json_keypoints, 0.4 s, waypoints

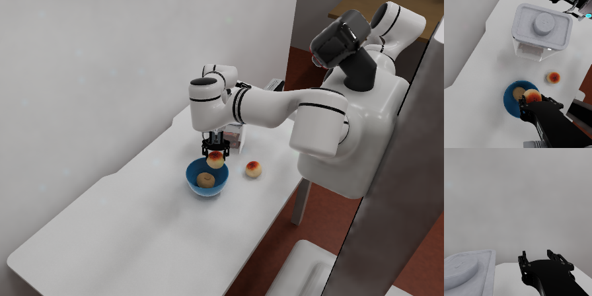R 505 -290 155, 100 -1 -3, -1 -100 6, 62. L 358 40 138, 6 -4 -100, -85 -53 -3, 49. Camera -136 744 1006, 40 -60 -70, -83 -56 0
{"right": {"points": [385.4, -288.0, 158.4, 505.9, -248.8, 152.3, 504.8, -330.6, 157.2]}, "left": {"points": [350.7, 45.1, 257.7, 328.5, 22.0, 137.0, 387.3, 58.8, 139.1]}}

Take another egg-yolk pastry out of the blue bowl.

{"left": {"points": [340.8, -17.4, 251.5, 329.1, -44.5, 131.1, 384.3, -15.6, 135.4]}}
